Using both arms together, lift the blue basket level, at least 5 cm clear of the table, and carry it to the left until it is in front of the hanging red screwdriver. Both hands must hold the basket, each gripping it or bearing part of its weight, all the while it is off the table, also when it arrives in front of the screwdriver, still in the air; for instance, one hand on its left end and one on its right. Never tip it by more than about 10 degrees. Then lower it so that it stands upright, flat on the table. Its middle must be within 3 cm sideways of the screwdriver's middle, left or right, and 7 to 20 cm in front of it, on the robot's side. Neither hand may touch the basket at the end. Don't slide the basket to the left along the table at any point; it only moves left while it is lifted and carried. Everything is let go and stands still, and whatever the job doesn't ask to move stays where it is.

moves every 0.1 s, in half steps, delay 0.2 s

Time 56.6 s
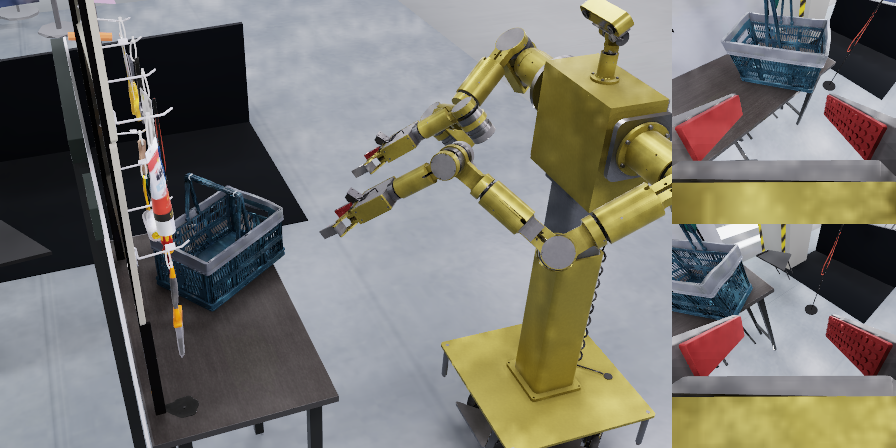C535 R513774711429565528538501593084e570756750 L494774639429564529537499593084e618754587 E500534

hold
B505502499
B509505497
B513507495
B516509495
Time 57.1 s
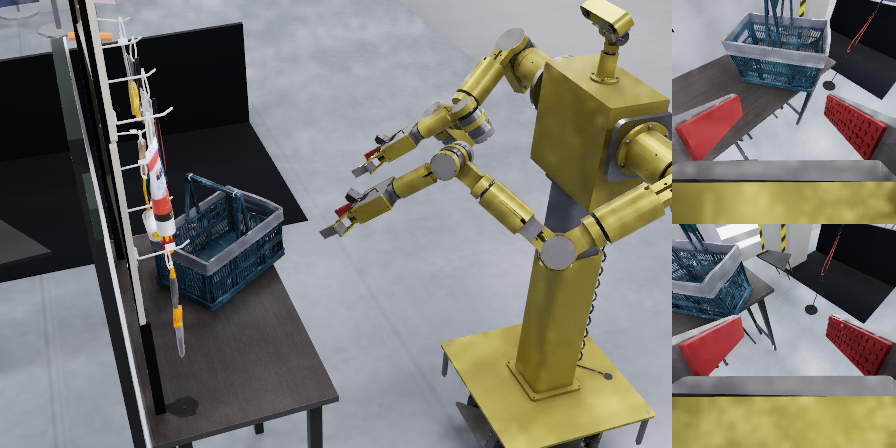C535 R513774711429565528538501593084e570756749 L494774639429564529537499593084e617754587 E500534

B517509494
B517509494
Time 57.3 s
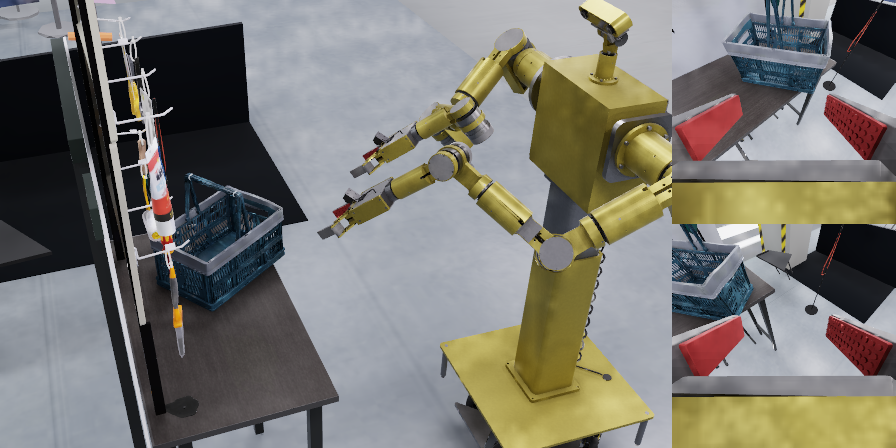C535 R512774710429565528538501593084e569756749 L492774638429564529537499593084e616754586 E500534

B517509494
B517510493
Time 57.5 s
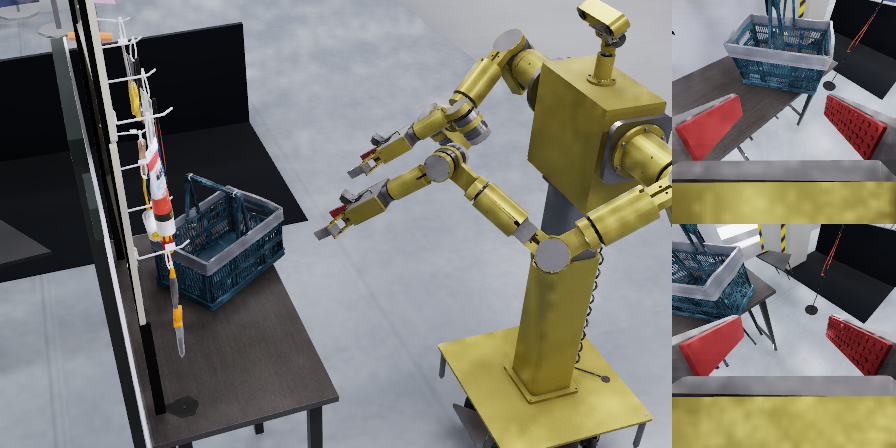C535 R510774709430565529538501592084e567756747 L490774638429564530538499593084e613754584 E500534

B517510493
B517510493
